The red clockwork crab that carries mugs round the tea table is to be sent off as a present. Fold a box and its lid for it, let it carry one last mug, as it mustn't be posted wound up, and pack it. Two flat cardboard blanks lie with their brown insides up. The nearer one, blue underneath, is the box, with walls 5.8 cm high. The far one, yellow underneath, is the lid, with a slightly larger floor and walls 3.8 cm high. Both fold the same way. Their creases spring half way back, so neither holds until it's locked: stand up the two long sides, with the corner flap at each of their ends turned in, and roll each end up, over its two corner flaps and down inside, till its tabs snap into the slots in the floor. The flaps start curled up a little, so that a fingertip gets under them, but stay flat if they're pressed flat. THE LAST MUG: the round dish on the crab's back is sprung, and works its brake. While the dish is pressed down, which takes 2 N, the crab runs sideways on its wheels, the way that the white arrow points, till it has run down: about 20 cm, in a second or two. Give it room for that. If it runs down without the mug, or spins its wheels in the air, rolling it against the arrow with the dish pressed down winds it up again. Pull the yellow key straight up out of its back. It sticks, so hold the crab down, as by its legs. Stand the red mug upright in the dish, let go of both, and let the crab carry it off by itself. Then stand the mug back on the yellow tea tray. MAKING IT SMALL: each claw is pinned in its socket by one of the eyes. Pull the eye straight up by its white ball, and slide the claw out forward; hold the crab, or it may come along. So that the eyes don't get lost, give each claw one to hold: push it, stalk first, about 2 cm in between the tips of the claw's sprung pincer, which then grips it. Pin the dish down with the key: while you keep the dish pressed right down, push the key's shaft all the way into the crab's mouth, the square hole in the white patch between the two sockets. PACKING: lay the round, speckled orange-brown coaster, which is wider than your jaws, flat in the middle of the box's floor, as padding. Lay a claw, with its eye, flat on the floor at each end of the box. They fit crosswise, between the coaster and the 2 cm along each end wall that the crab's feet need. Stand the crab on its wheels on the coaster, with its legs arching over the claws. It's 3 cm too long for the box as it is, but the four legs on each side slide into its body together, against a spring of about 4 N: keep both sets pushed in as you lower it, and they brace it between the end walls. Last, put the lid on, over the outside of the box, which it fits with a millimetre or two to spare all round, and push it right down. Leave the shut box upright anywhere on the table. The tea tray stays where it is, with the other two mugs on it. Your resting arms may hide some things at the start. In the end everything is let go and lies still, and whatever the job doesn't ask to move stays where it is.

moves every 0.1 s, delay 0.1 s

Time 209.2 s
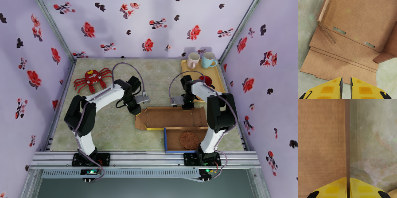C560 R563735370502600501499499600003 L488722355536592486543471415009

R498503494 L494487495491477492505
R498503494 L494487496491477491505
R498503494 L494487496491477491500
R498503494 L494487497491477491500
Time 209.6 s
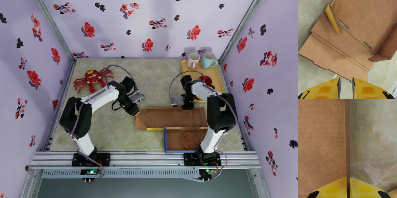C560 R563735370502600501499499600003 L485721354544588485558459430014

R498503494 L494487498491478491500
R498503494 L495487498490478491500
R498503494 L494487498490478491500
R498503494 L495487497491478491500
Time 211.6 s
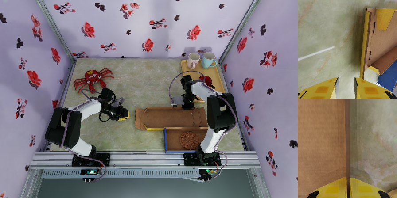C560 R563735370502600501499499600003 L472729350570571500571430503018

R498503494 L499508501
R498503494 L500505501
R498503494 L500503501
R498503494
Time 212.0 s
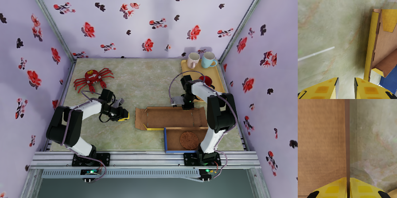C560 R563735370502600501499499600003 L472731350570571500571430503018

R498503494
R498503494
R498503494
R498503494
R498503494
R498503494
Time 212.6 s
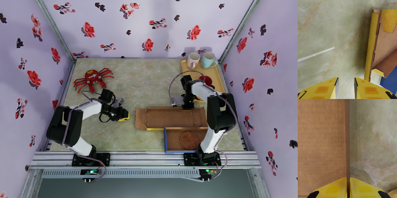C560 R563735370502600501499499600003 L472731350571571501571429503018

R498503494
R498503494
R498503494
R498503494
R498503494 L505507500499500507500
R498503494 L511514500499500515500
R498503494 L519514502500499513500
R498503494 L525508506501498508500
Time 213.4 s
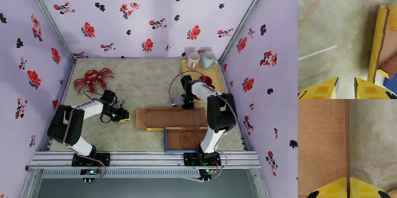C560 R563735370502600501499499600003 L474734348567574497574433503018

R498503494 L524493514504496497507
R498503494 L523484516504495490507
R498503494 L526479514504496489510
R498503494 L532478509502498490506
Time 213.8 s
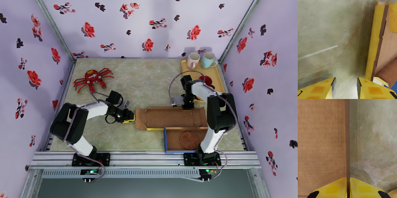C560 R563735370502600501499499600003 L480735349568574499574432503026

R498503494 L536481505502499491506
R498503494 L540483505502499492500
R498503494 L541485506502499494500
R498503494 L541488507501499495500
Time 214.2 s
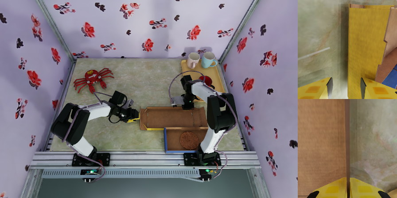C560 R563735370502600501499499600003 L488732349572569499569428503033

R498503494 L541489510502498497500
R498503494 L542489512503498499500
R498503494 L537491512504497506500
R498503494 L531494512504497512500
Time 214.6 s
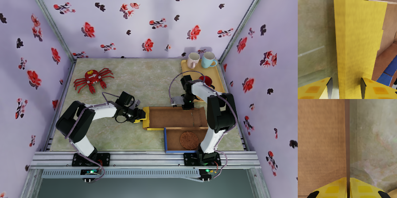C560 R563735370502600501499499600003 L498731349574567496567426503033

R498503494 L520497512503496519500
R498503494 L514497511503496522500
R498503494 L511497510504497524500
R498503494 L509498509505498525500
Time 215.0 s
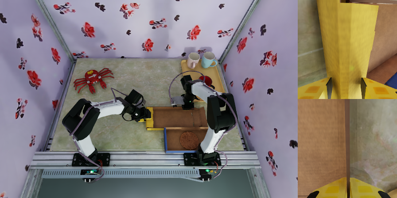C560 R563735370502600501499499600003 L503732349562578495579438504033

R498503494 L507500509505498526495
R498503494 L505501509506498526495
R498503494 L504502509506498526495
R498503494 L504503509507499526500
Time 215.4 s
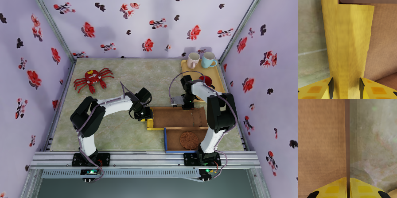C560 R563735370502600501499499600003 L504733349540591494592460504029

R498503494 L503504509506499526495
R498503494 L501505508507499526500
R498503494 L499504508507499521482
R498503494 L496503508507499516484
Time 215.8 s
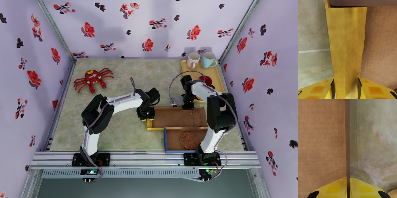C560 R563735370502600501499499600003 L503735350516599493599484502021

R498503494 L497502507507499512491
R498503494 L499502507506499511500
R498503494 L498502507506499510500
R498503494 L498502507506499508490
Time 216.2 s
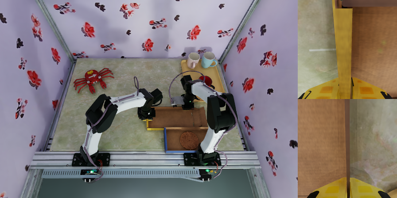C560 R563735370502600501499499600003 L502735350507600494600494502011

R498503494 L499502506506499507490
R498503494 L500502507506500506492
R498503494 L500502507506500506492
R498503494 L500502507506500505492
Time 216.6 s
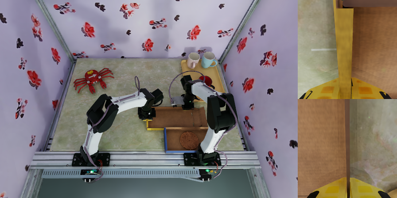C560 R563735370502600501499499600003 L502735350505600494600495502009

R498503494 L500502507507500505492
R498503494 L500502507507500505492
R498503494 L500502507506500505492
R498503494 L500502507506500505492
R498503494 L500502507506500505492
R498503494 L500502507506500505492
R498503494 L500502507506499505492
R498503494 L500502507506499505492
R498503494 L501502507506500505492
R498503494 L501502507506500505492
R498503494 L501502507506500505492
R498503494 L501502507507500505492
R498503494 L500502507506500505492
R499501496499500501498 L500501505504500503492
R501498499 L500501502502500501492
R501498498 L500501502
R500499498 L500501502
R500499498500500501524 L500501501502500502492
R501499498500500501524 L500501501502500502492
R500498500500500501518 L499501501502500503493
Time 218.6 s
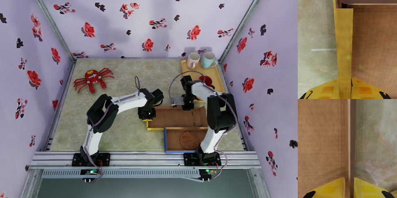C560 R563736368502600499499501600016 L502735350505600494600495502009

R498493509503500501500 L499501501502500503493
R498493509503500502500 L499501501502500503493
R498492510504500502500 L499501501502500502493
R498477510504500502500 L500501501502500502493
R498463509503500502500 L499501502502500502493
R498461509504500502500 L499501502502500503493
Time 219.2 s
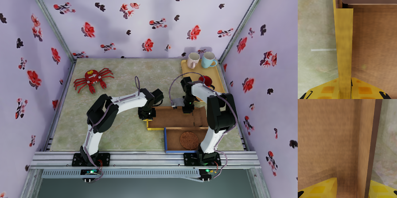C560 R563736367503600497499503600026 L502735350505600494600495502009

R495451506504500503500 L499501502502500502493
R492445503505500504500 L499501502502500502493
R492450503505500505500 L499501502502499503493
R483458493505500509516 L492497506502499503493
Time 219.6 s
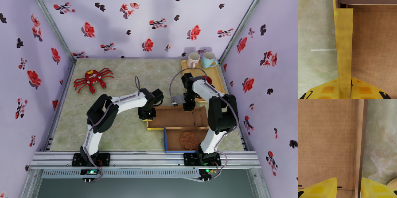C560 R563727367503600496499504600026 L502735350505600494600495502009

R474469483504500513516 L484493512503499503493
R471474483505500514509 L481491513503500503493
R468477480504501516515 L471491516503500503493
R466478480504502517514 L464492515503500503493
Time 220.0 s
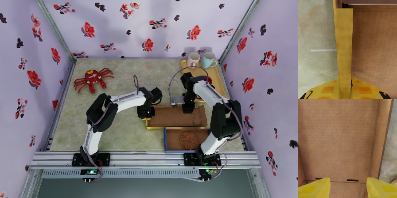C560 R557721360495600495496505600045 L500735352505600494600495503009

R468479483505502516508 L463492513503500503493
R476481493506503513500 L457492515503499504493
R484483504506503509500 L453492518504500505493
R490486510506503507500 L461492514504500505493
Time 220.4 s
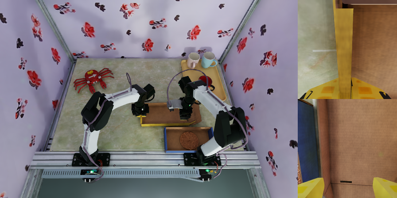C560 R550719352485599493496506600056 L490735357507600493600494504009

R492487511506502506500 L458492515505501505493
R492487511507502505500 L456492516505501505493
R493487511507502505500 L462492513505501505493
R493487511507502505500 L457493516505501506493
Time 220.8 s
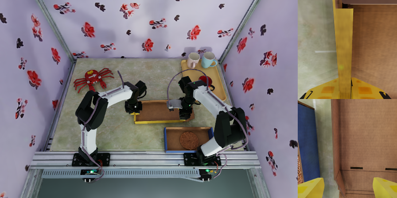C560 R550718352484598493496507600056 L481735360507600493600494505009

R493487511507502505500 L458493516505502506493
R493487511507502505500 L462493513505502506493
R493487511507501505500 L470500510505501506493
R493487511507501505500 L480506505505502506493
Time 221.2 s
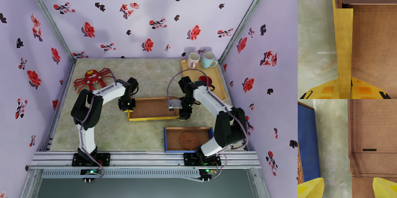C560 R550718352484598493497507600056 L472735364507600494600493506009

R493494511507501505500 L485506503505502507493
R493499511507501505500 L484506503504502507493
R493503512507501505500 L484506502503501508493
R491498518509501506500 L484506502503501508493
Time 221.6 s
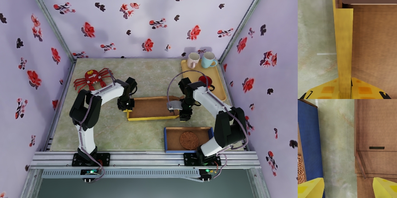C560 R551721350485598490497510599056 L472735365508600495600492505009

R489497522511501506500 L484506502503501508493
R489497522511501506500 L484506502503501508493
R490499521510501506500 L484506502503501508493
R490500521510501506500 L484506502503501508493
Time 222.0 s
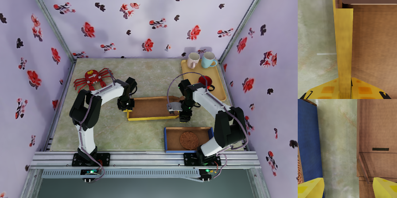C560 R551723349485598490497510599056 L472735365508600495600492505009

R489500522510501506500 L484506502503501508493
R490500522510501506500 L484506502503501508493
R490497522510501506500 L484506502503501508493
R490495521509501505500 L484506502503501508493
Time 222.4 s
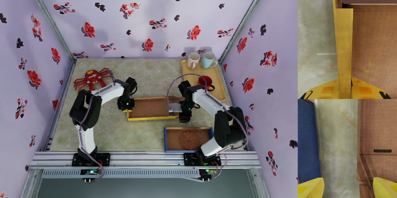C560 R551725349485598491497509600056 L472735365508600495600492505009

R490493521509501505500 L484506502503501508493
R490493521509501505500 L484506502503501508493
R490493521509501505500 L484506502503501508493
R490493521509501505500 L484506502503501508493
R490493521509501505500 L484506502503501508493
R490493520508501505500 L484506502503501508493
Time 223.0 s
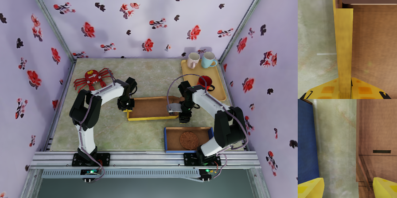C560 R551725350484598492497507600056 L472735365508600495600492505009

R491493518508501505500 L484506502503501508493
R491493517507501505500 L484506502503501508493
R492493517507501504500 L484506502503501508493
R492493516507501504500 L484506502503501508493
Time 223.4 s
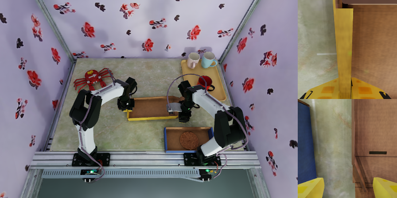C560 R550725351484598493497506600056 L472735365508600495600492505009

R492493516506501504500 L484506502503501508493
R492493516506501504500 L484506502503501508493
R492493516506501504500 L484506502503501508493
R492493516506501504500 L484506502503501508493
R492493516506501504500 L484506502503501508493
R493493515506501504500 L484506502503501508493
R495494513505501503500 L484506502503501508493
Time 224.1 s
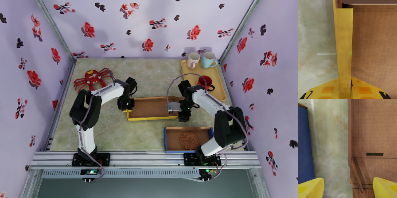C560 R549725352482598495497505600056 L472735365508600495600492505009

R497496508504501502500 L484506502503501508493
R498497506 L484506502503501508493
R499497505 L484506502503501508493
R499497504 L484506502503501508493
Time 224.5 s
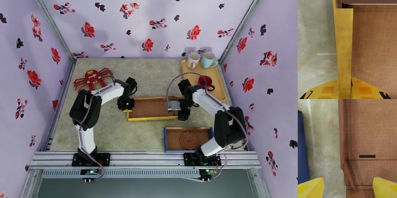C560 R549725354480598497498502600056 L472735365508600495600492505009

R499497504 L484506502503501508493
R499497503 L484506502503501508493
R499497503 L484506502503501508493
R500497503 L484506502503501508493
R500497503 L483506502503501508493
R500497503 L484506502503501508493
R499497503 L484506502503501508493
R499497503 L484506502503501508493
R500497503 L484506502503501508493
R504497505501499500500 L486506502503501509493
R508498506 L489506501503500509493
R507498506 L489506502504500509493
R509499505501497500500 L490506502504500509493
R510500504501496500500 L491506502504500509493
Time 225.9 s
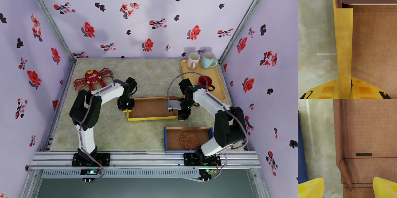C560 R550724355480598498498501600056 L472735365509600495600492505009

R511499505501496500500 L493506502504499510493
R509499504500497500500 L493506502504499510493
R505499502 L495506502504499510493
R503499501 L498506502504499510493
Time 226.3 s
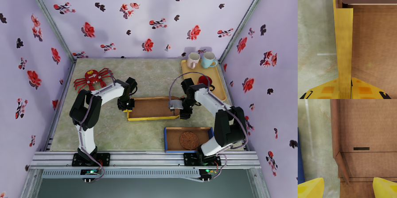C560 R552724356480598499497501600056 L472735365508600495600492505009

R503499500 L498506502504499509493
R503499500 L498506502504499508493
R503499500 L498507502503499507493
R503499500 L498507502503499507493
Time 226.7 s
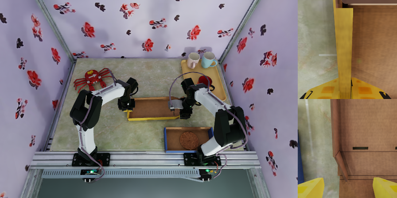C560 R552725356480598499497501600056 L472735365506600496600495505009

R503499500 L498507502503499507493
R503499500 L498506502503499507493
R502499499 L498507502503499507493
R502500498 L498506502503499507493
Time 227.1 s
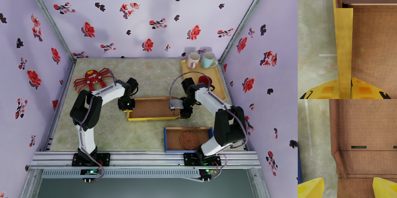C560 R552724357480598499495500600056 L472735365505600497600495505009

R501500497 L498507502503499507493
R501500496 L498507502503499506493
R501500496 L498507502502499506493
R501500496 L498507502502499506493
R501500497 L498507502502499506493
R501500496 L500506501502499509493
R501500497 L502505500502499511493
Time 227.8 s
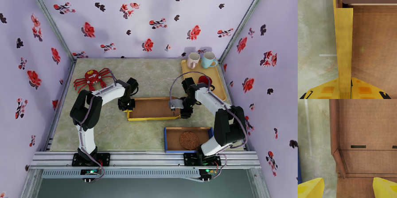C560 R552724357480598499495500600056 L472735365505600497600496505009

R501500497 L502505501502500510493
R501500497 L501506501502499507493
R501500497 L500506501501499505493
R501500497 L500506501501499504493
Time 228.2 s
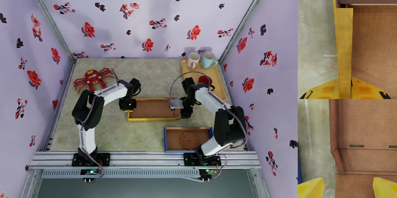C560 R552724357480598499495500600056 L472735365499600498600501504009

R501510497 L500506501501499504493
R500520497 L501506501501499504493
R500526500500501500494 L500506501501499504493
R500530505500501500494 L500506501501499504493
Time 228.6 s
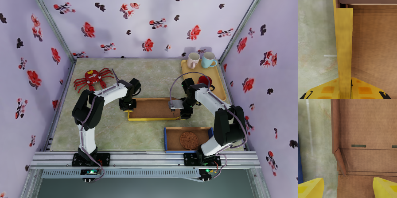C560 R552726356480598497495502600055 L472735365499600498600501504009

R498521518502501501482 L500506500501499504493
R497512527504501501483 L500506500501499504493
R497499530505500501482 L500506501501499504493
R495486534506500501488 L500506500501499504493
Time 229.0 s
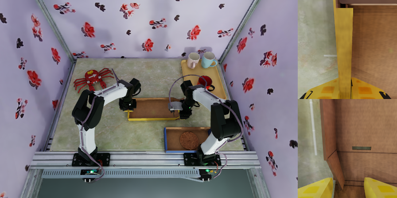C560 R553732358481598494496506600031 L472735365499600498600501504009

R496474533505500501500 L501506501501499504493
R498468527502500500506 L501506501501499504493
R501474515499500500507 L501506501501499504493
R501485516497499499524 L501506500501499504493
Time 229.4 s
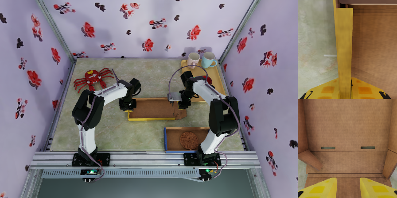C560 R551724370479598502496497600028 L472735365499600498600501505009

R501496518495499499520 L501506501501499504493
R500500523496499499511 L501506500501499504493
R500501521497500499500 L501506501501499504493
R500499514 L501506501501499504493
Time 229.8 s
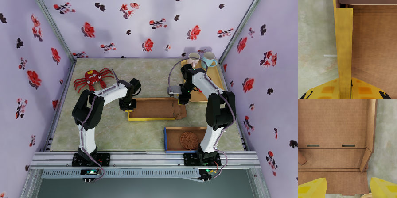C560 R551721378479598500496499600050 L472735365499600498600501505009

R500503510498500499508 L501506501501499504493
R501508506498500499508 L501506501501499504493
R501512504 L501506501501499504493
R501512505 L501506501501499504493
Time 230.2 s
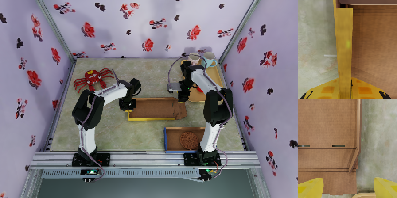C560 R551721382480598499496500600057 L472735365499600498600502505009

R500510507 L501506501501499504493
R500509509 L501506501501499504493
R500509510 L501506500501499504493
R500507510 L501506501501499504493
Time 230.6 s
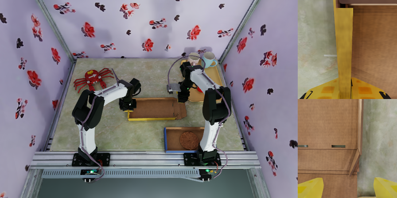C560 R551724383480598497496503600057 L472735365499600498600502505009

R499505509 L501506501501499504493
R499503509 L501506500501499504493
R499502508503499500500 L501506500501499504493
R499503508 L501506501501499504493
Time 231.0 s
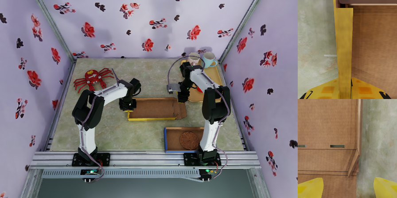C560 R551724383480598496496503600057 L472735365498600498600502505009

R499503507 L501506501501499504493
R499503507 L501506500501499504493
R499503507 L501506500501499504493
R499503507 L501506501501499504493
R499503507 L501506500501499504493
R499503507 L501506501501499504493
R499503507 L501506500501499504493
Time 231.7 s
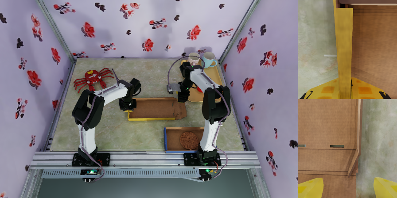C560 R551725383480598496496503600057 L472735365498600498600502505009

R499502506 L501506500501499504493
R499500505 L501506501501499504493
R500500504 L501506501501499504493
R500500503 L501505501501499503493
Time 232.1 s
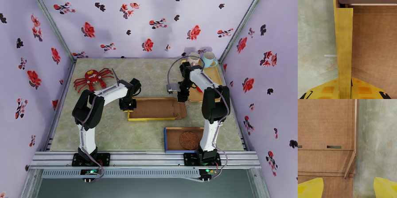C560 R551725384480598497496502600057 L472735365498600498600502505009

R500500502 L501506500501499503493
R500501502 L501506500501499504493
R500501502 L501506500501499504493
L501506501501499503493
L501506500501499503493
L501506500501499503493
L501506500501499503493
L501506501501499503493
L501506500501499503493
